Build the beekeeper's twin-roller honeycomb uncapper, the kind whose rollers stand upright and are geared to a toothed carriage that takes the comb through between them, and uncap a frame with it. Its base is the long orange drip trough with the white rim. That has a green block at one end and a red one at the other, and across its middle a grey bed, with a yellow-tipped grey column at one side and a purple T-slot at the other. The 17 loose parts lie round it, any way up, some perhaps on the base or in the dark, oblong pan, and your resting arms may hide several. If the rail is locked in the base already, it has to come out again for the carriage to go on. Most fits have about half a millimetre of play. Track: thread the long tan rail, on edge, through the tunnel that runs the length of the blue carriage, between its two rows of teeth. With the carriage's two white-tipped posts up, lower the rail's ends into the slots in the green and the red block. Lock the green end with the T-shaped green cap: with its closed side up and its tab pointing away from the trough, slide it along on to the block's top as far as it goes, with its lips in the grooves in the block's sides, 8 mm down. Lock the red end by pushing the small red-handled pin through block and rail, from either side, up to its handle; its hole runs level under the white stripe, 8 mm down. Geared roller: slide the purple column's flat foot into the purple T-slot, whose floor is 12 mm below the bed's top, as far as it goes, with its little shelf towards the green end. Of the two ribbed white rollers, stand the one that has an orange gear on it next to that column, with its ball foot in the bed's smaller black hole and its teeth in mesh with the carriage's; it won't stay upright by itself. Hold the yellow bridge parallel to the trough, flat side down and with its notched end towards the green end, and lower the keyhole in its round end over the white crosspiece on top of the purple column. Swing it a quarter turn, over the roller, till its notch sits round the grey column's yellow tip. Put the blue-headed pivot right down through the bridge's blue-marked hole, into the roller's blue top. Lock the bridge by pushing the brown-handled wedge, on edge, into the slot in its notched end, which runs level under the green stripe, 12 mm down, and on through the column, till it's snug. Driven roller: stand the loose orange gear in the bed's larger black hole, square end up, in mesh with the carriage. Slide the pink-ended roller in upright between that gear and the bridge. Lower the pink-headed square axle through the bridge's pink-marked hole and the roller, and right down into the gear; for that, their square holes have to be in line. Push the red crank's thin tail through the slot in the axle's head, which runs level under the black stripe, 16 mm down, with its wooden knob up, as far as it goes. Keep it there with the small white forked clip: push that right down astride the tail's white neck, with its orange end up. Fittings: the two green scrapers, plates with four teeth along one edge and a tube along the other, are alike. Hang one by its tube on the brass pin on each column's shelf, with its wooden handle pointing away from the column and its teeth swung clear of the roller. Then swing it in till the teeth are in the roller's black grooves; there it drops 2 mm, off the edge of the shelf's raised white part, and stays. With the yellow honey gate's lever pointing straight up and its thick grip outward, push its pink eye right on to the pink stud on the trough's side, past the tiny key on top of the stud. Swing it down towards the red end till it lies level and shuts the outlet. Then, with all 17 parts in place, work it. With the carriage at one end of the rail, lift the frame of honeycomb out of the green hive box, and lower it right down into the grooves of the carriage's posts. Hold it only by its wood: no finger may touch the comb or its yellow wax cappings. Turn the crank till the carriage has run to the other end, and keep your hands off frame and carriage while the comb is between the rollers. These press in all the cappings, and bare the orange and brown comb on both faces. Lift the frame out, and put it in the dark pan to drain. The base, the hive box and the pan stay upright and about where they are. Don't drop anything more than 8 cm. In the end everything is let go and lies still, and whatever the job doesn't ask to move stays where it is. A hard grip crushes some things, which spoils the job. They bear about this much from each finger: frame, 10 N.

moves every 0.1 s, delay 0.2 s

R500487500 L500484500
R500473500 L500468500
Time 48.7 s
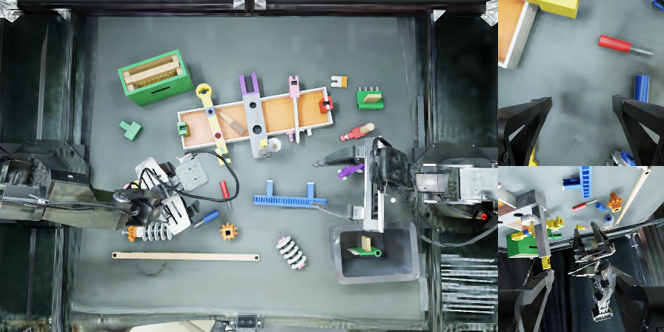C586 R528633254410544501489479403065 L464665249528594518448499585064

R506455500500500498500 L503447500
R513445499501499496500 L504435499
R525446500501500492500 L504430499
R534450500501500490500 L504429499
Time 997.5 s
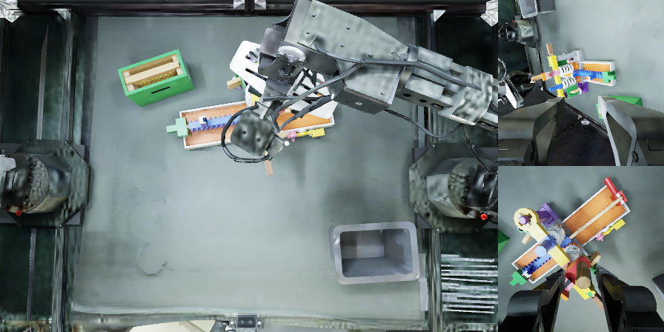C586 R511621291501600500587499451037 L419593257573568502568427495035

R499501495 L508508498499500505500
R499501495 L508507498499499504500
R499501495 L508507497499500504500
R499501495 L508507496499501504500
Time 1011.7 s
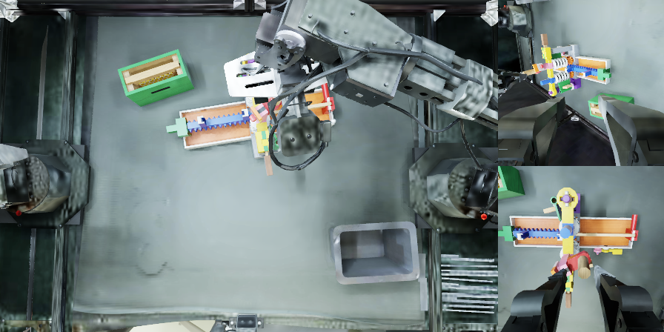C586 R507615292499600501599500517032 L422595260570571505571430508035

R520457476502496509500 L518510513489488506500
R523462472502495509500 L518510514489488506500
R524466471502495508500 L518510515489487506500
R526469471502495509500 L518511514489487505500
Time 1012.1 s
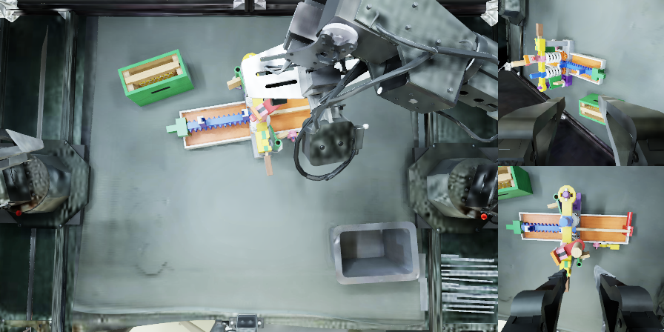C586 R513602287490599504598509519032 L425597264566575507572435524035

R529472470502495509500 L518511515490488505500
R530474471502495510500 L517511515490487505500
R531479471502495510500 L516512516490487505495
R533482472501495510500 L515512516490487505495
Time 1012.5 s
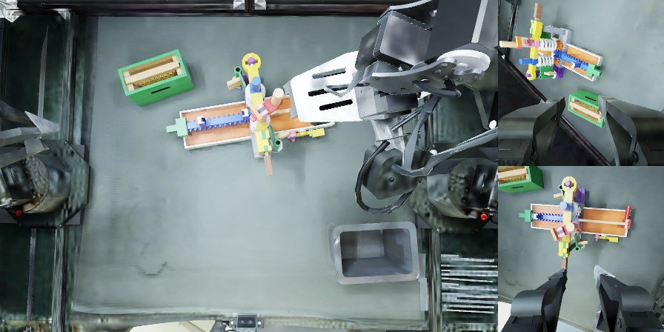C586 R522592279479598507595519524032 L429600269561578510569441541035

R533484473501495509500 L515513517490487505500
R534488474501495509500 L515513517490487505500
R535492474501495510500 L515513516490487504500
R535495474500495510500 L514514516491487504500
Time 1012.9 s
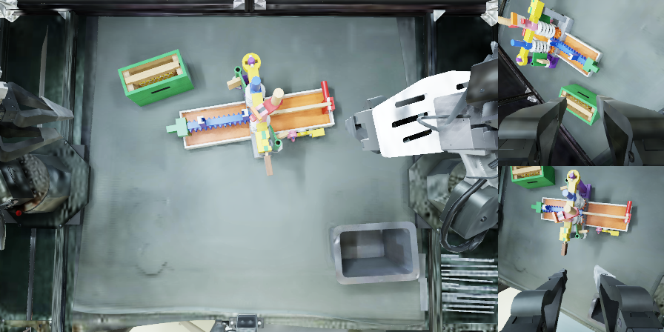C586 R533585271466594508591530529032 L432603274556582511564448557031

R536500476500495510500 L513514517491487504500
R537503477500495510500 L513514517491487504500
R536506478500495510500 L512515518491486504500
R535512479499494511500 L512516518491486504495
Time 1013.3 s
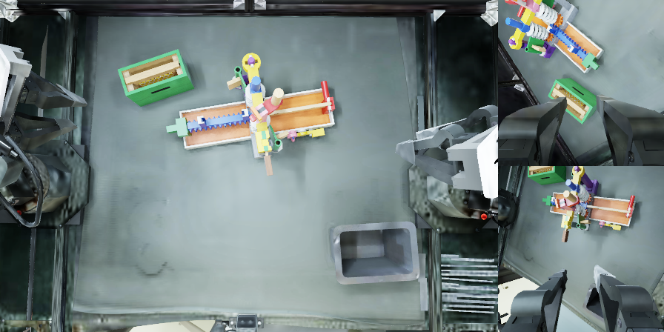C586 R547582264453588507584542535032 L434606278552585512555456570031

R534516481499494511500 L512516519491486503495
R533518483500494511500 L511516519492486503500
R529521484499494510500 L511518521491484504500
R526524485499494509500 L511521523490482504500
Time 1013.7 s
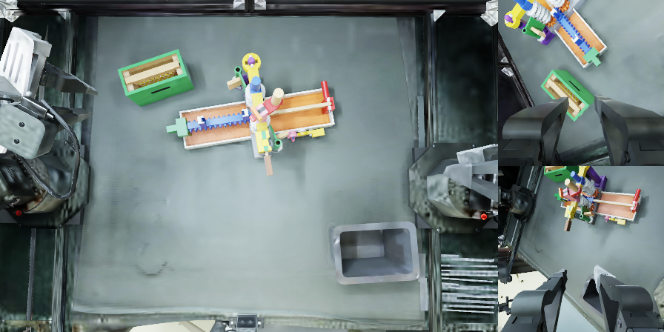C586 R561585258438578505574555539032 L437610284547587514544464582026

R515518491499496505500 L511524525489480504500
R505511495 L510525526489479504500
R500507498 L509525526490480504500
R499506498498499497500 L508527526490480504500
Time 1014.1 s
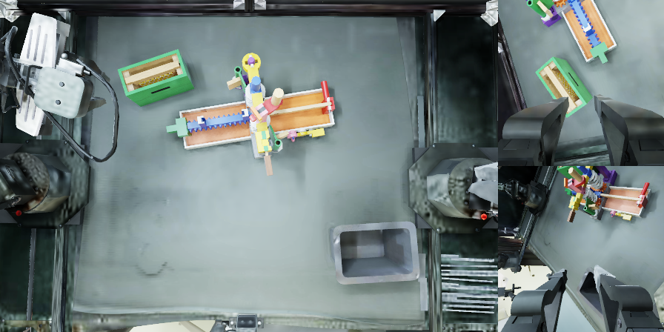C586 R568589254430572502565562543032 L439617291540591514524475594026

R498505498498500497500 L507528526490479504500
R498505499498500497500 L507529526490479504500
R498505497498499497500 L506530525491479504500
R498505498499499497500 L505533525491479504500
